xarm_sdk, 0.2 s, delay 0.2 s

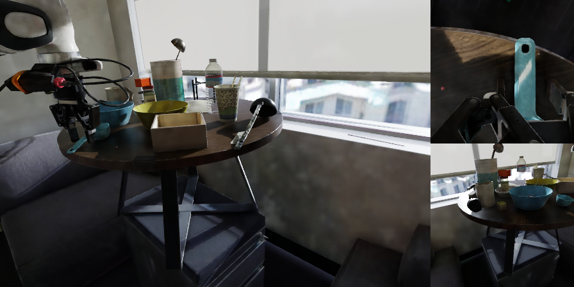R 356 40 21, 1 0 -100, -29 96 -1, 53. Camera 64 -607 227, 76 54 -36, 57 -82 -5
arm.set_servo_cartesian([355.9, 40.4, 20.8, -179.6, 0.5, -163.0])
arm.set_gripper_position(512)

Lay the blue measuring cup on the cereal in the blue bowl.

arm.set_servo_cartesian([359.3, 40.4, 13.7, -179.8, -0.1, -163.1])
arm.set_gripper_position(477)
